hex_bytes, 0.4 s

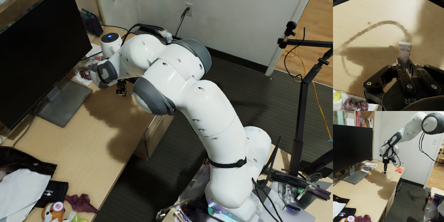R -215 1016 728, 1 100 -2, -8 -2 -100, 17. Camera 1092, -1 85 52, 100 1 0

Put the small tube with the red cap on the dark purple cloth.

787A587FD7F77F8899FF7
